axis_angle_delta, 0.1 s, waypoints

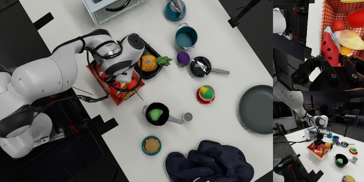R 438 -36 142, -45 -6 -89, 88 14 -46, 39. Camera 440 -251 1375, 6 9 -99, 84 -55 0

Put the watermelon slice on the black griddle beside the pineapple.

position: 5.4 3.3 3.5; rotation: 0.25 -0.46 0.85 12.5; gripper: 0.0
